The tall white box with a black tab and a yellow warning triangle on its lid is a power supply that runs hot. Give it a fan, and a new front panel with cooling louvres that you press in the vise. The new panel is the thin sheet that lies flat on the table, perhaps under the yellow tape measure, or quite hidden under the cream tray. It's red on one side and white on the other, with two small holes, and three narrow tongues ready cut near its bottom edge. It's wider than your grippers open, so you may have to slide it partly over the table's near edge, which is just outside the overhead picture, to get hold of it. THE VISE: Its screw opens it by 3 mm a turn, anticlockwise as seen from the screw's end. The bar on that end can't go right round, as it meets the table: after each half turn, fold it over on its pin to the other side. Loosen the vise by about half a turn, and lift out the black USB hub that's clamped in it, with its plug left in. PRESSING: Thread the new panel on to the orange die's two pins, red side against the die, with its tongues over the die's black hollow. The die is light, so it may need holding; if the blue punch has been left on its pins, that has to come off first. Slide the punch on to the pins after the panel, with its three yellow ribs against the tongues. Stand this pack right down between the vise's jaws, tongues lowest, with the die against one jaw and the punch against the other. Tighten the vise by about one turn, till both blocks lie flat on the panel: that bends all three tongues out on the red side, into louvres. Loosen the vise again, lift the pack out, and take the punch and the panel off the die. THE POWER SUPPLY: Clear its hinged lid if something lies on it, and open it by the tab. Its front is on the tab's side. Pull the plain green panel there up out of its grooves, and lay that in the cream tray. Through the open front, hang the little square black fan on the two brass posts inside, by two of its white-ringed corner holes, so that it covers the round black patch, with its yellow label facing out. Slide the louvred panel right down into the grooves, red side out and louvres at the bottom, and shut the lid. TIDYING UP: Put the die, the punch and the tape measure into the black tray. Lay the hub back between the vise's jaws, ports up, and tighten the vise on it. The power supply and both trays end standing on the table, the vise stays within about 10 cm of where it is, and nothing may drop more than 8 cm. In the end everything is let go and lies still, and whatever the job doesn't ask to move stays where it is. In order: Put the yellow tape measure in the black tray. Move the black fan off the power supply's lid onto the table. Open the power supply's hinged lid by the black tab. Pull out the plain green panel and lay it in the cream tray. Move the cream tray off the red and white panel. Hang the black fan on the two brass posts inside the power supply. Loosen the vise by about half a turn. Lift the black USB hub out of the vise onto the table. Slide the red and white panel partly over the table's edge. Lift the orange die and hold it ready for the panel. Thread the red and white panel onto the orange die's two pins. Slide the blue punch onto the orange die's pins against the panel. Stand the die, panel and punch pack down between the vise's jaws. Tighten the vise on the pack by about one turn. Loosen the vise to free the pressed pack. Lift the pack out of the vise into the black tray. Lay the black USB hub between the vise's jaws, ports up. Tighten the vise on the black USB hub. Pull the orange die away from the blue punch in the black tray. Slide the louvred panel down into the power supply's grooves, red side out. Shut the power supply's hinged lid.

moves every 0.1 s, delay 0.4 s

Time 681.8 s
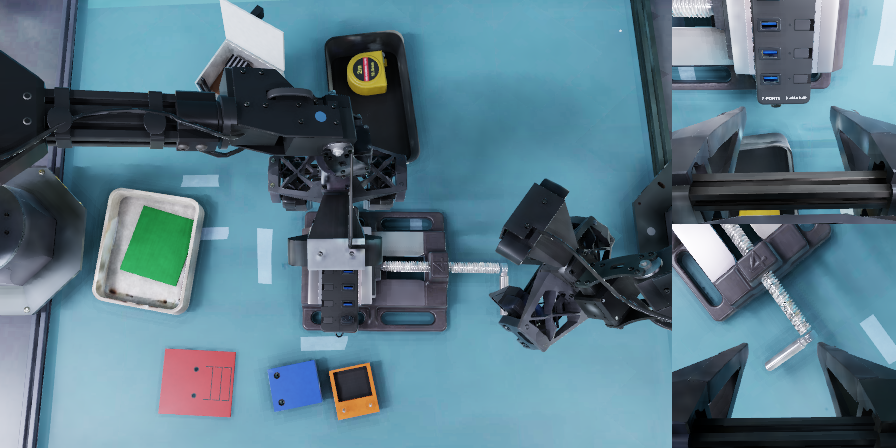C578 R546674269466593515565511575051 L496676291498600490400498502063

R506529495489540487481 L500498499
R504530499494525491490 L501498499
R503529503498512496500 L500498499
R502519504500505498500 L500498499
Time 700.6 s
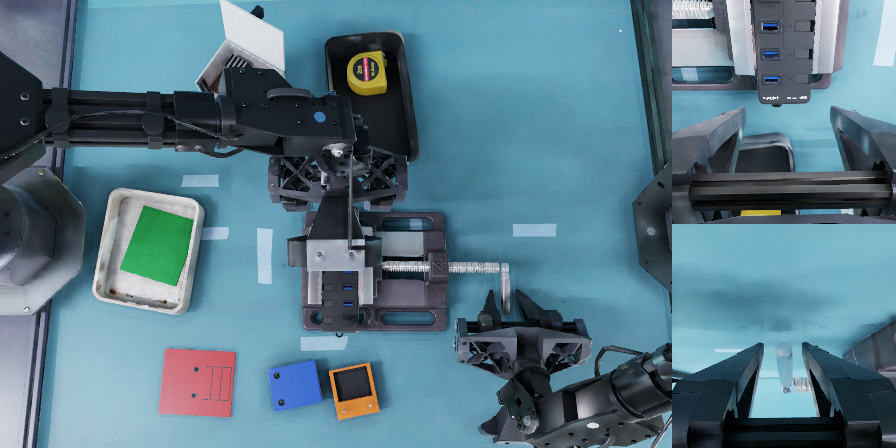C578 R551692265503571570400503501028 L496676291498600490400498502063

R494483479462514518500 L498532495499499503500
R494488483459518519500 L498532495499499503500
R494491484459521520540 L497524496499499503500
R494491484459522520540 L496516497
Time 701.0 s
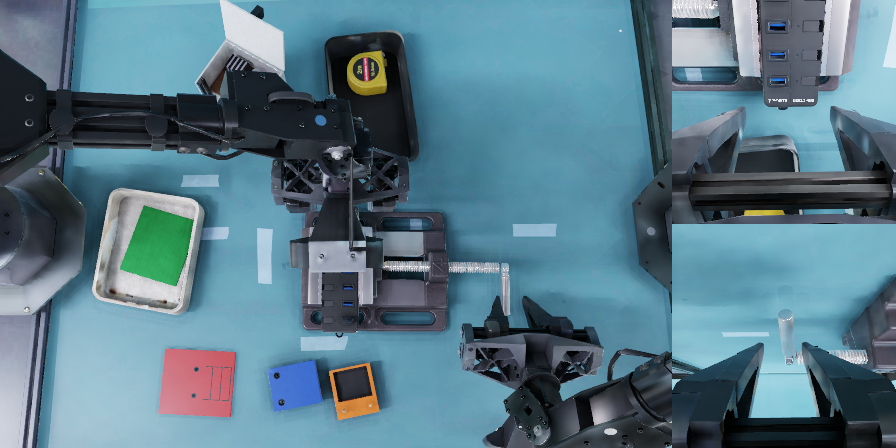C578 R551685261502577564400500503028 L497679291500600491400501502063

R494490484460523521529 L495511497
R493490484461525522510 L495510498
R492490484462527522500 L495509498
R492490484463528522500 L496509498
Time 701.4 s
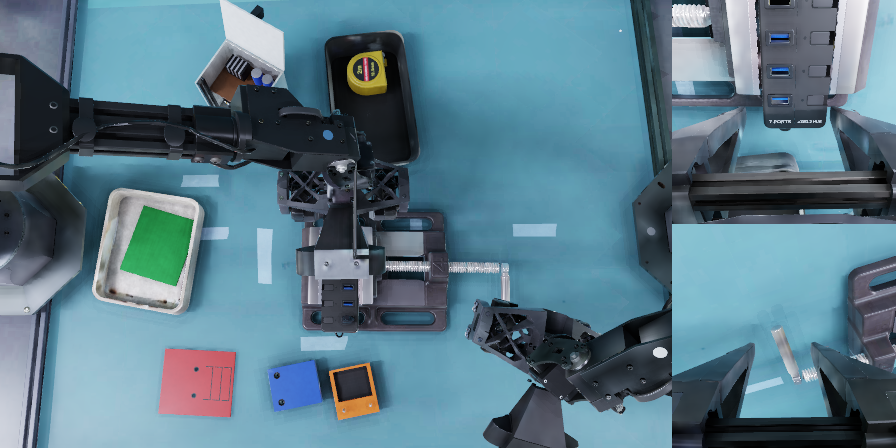C578 R549682255491597522405485528051 L498685290500600490400500501063

R491489484464529523500 L495509498
R491487485465529524500 L495509498
R491487484469527524500 L495509498500500503466
R492487484473525524500 L496509498500500503466
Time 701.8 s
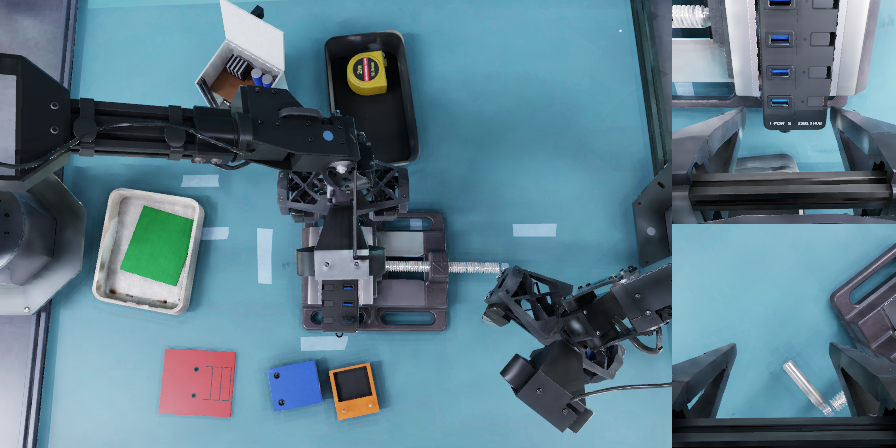C578 R548679251467593484424484562070 L498685290500600490400500501063

R493489485479523524500 L496509498500500502478
R493490486484522524500 L499508498500500501483
R493489486491521527500 L499508498500500501483
R494489486496520530500 L499508498500500501483
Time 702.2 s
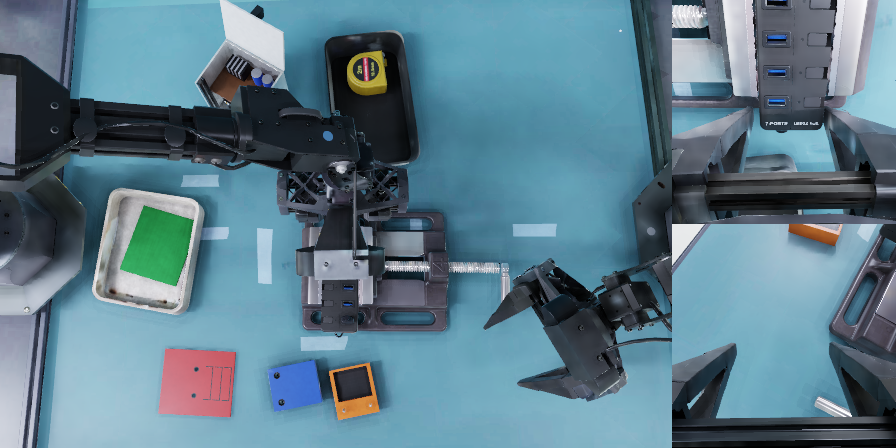C578 R545676246435569468453497588070 L497686290499600490400499501049

R494485483499521535500 L499508498
R493483480500523540500 L499508498
R497487486500515528500 L499508498
R500492493500507514500 L499508498
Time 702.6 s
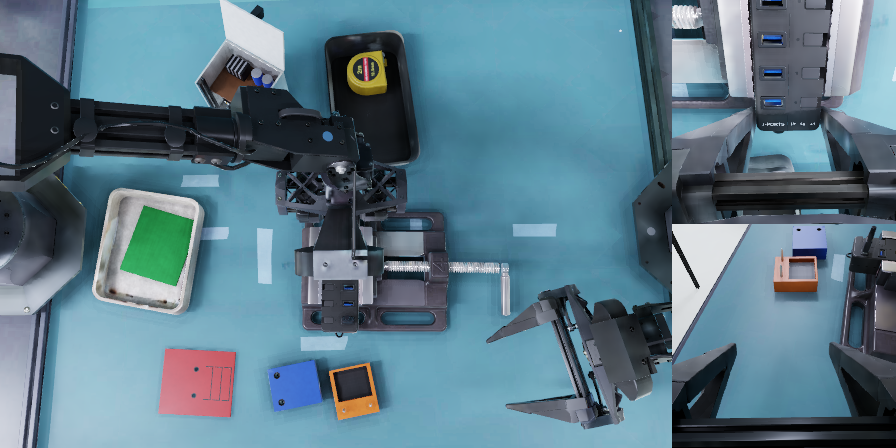C578 R543673241411541479478503598070 L497686290499600490400499501046

R499495499499503504500 L499508498
R499497499 L499508498
R500497499 L499508498
R500497499 L499508498
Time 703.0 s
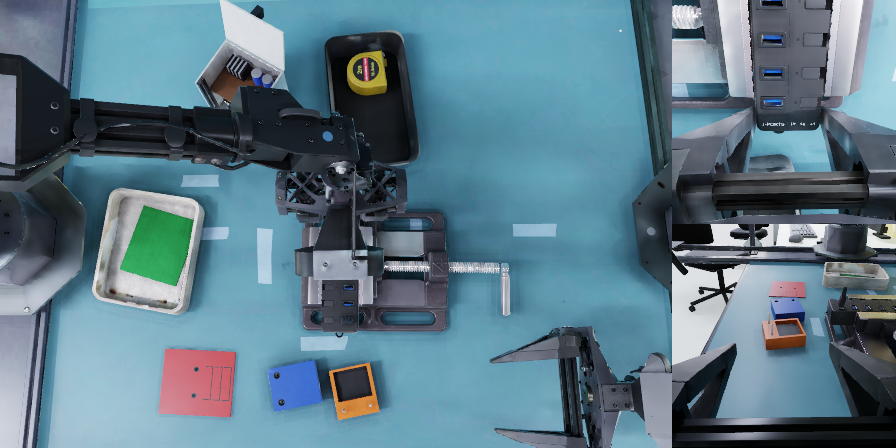C578 R542669235400506499499497600070 L497686290499600490400499501046

R500498499 L499508498
R500498498 L499508498
R500498499 L499508498
R500498498 L499508498
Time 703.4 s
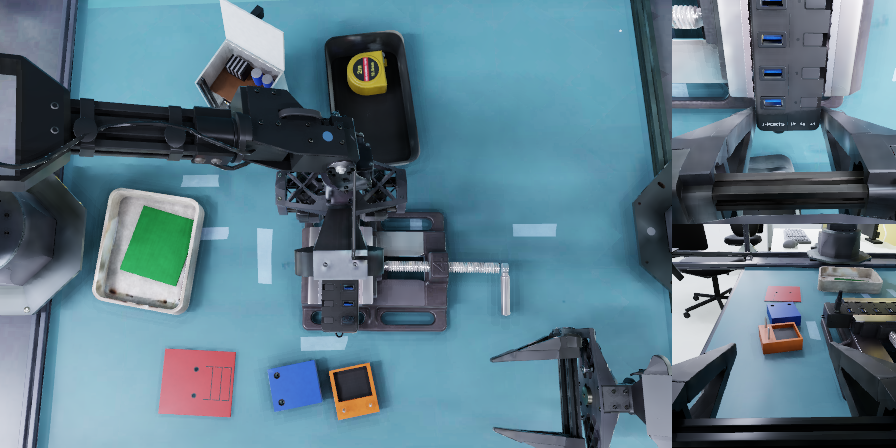C578 R541669235400504501501498600070 L497686290499600490400499501047

R500497498 L499508498
R500497498 L499508498
R500497498 L499508498
R500498499 L499508498
R500497498 L499508498
R500498499 L499508498
R500497499 L499508498
R500497499 L499508499
R500497499 L499508498
R500498499 L499508498
R500498499 L499508498
R500498499 L499508498
R500497499 L499508498
R500497498 L499508498
R500498498 L499508498
R500498499 L499508498
L499500498
R500498499 L499493498
L499486498
R500498499 L501479498
L500475498
L501473499
L501478499
L501482499
L501486499
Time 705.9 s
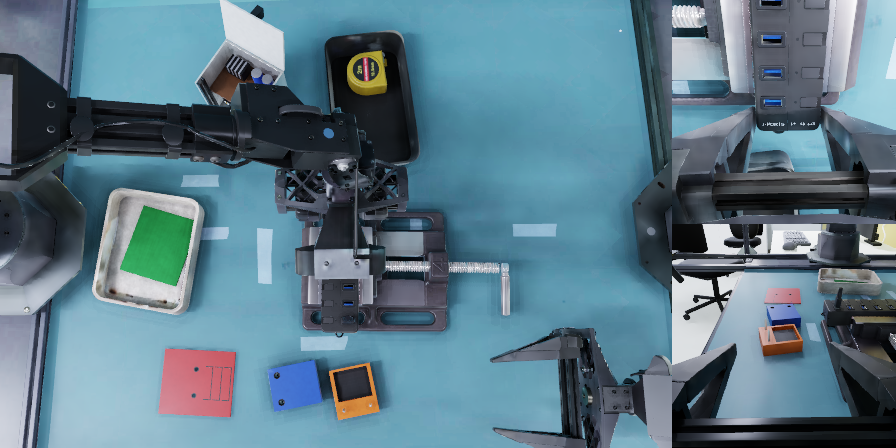C578 R541669235400504501501498600070 L497682290497599490400497501047

L502486499
L489488506
L476491513
L477496513
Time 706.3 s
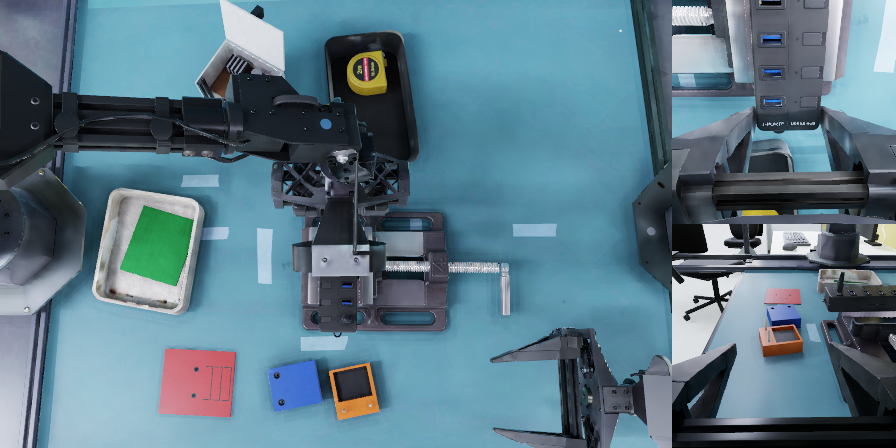C578 R541669235400504501501498600070 L496677289496599490400496501047

L473499518
L467501519
L473500516
L472501517
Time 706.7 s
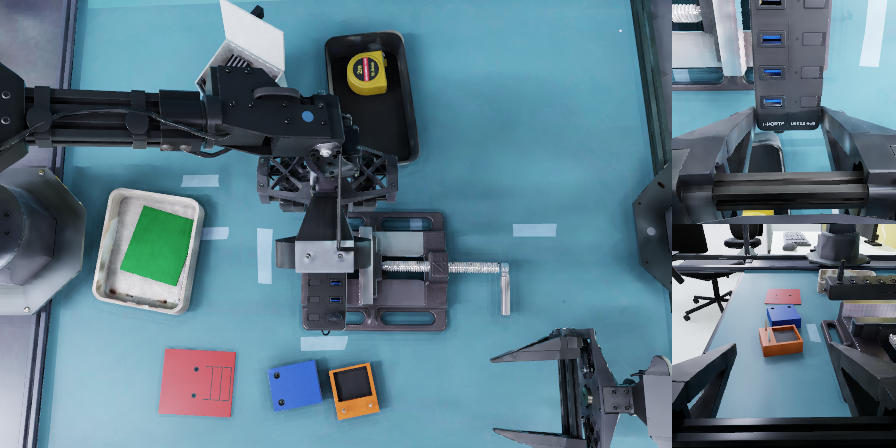C578 R541669235400504501501498600070 L492674291498600490400498502046

L467502518
L473502515
L478511513
L480522510
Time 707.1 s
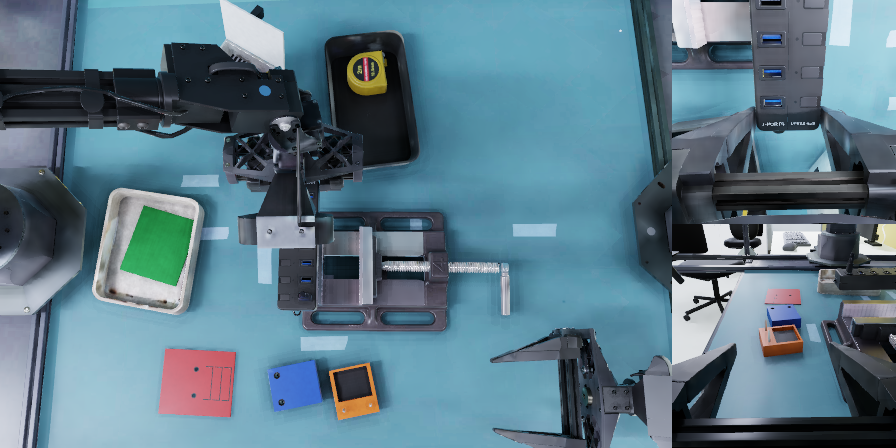C578 R541669235400504501501498600070 L483673296498600491400498502046

L484531507
L490533504
L494525501
L495526500499499503490
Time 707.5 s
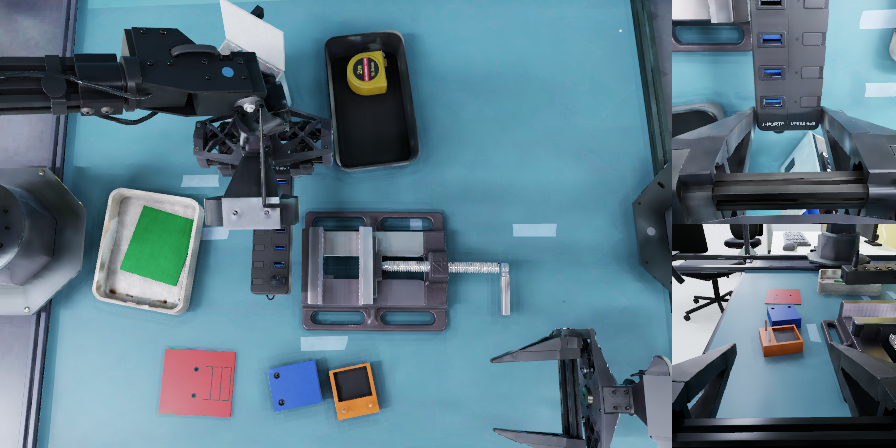C578 R541669235400504501501498600070 L475675301499600491400499502046

L495527500499500503490
L494528500498500503490
L494522499499500503490
L493521500499499503490
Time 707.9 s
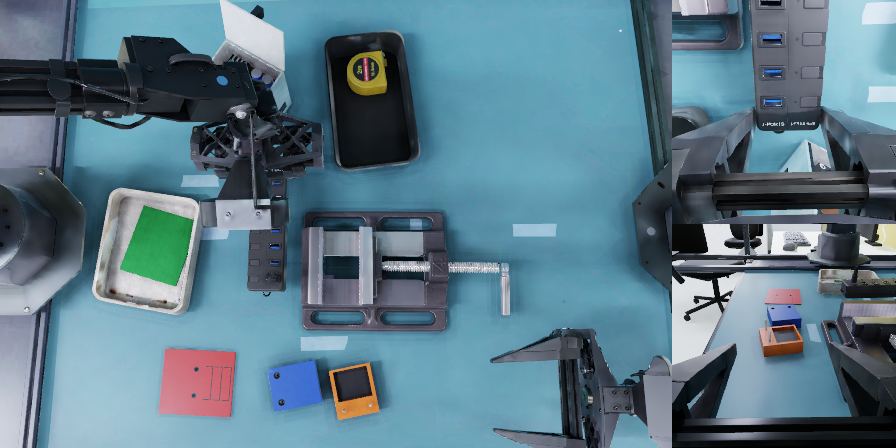C578 R541669235400504501501498600070 L473682303500600491400501502046

L494519500499499503490
L494518500499499503490
L494518500499499503490
L493518500499499503490
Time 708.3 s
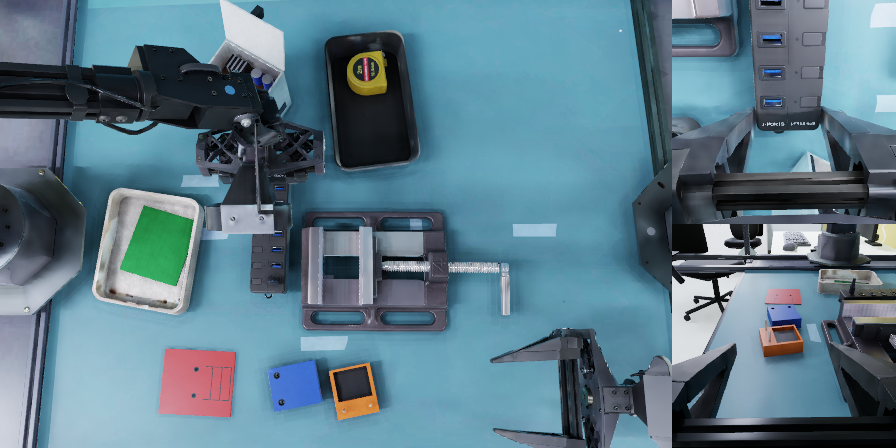C578 R541668235400504501501498600070 L474687302500600491400501502046

L493518499499500503490
L493516499498500504490
L493513499498500504490
L494510500499499503490
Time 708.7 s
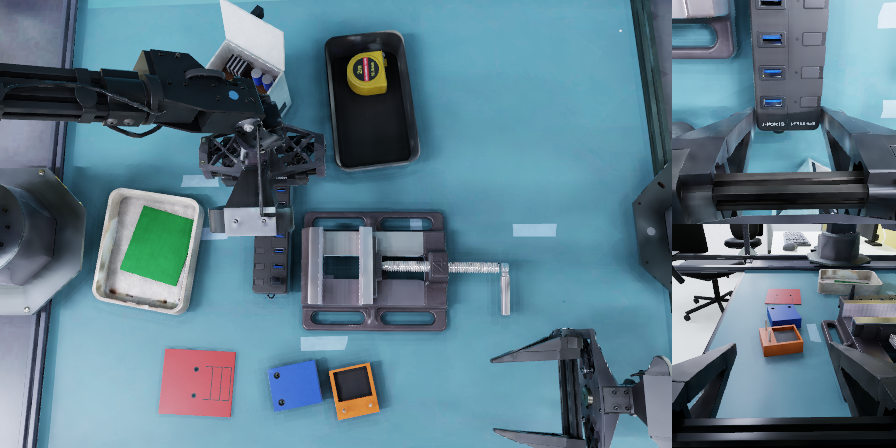C578 R541668235400504501501498600070 L474690303501600491400501502046

L494509500499499503514
L494509500499499503512
L494508500499500503509
L494508500
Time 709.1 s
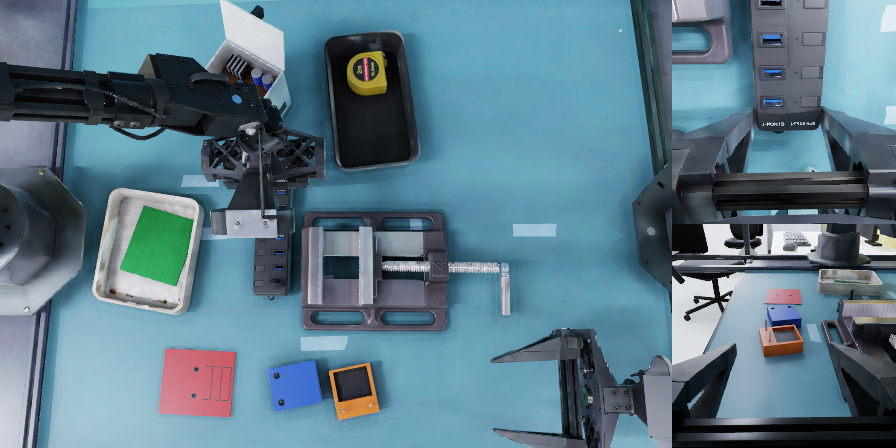C578 R541668235400504501501498600070 L474692302500600491400500502046

L494508500
L494508500
L494508500
L494508500
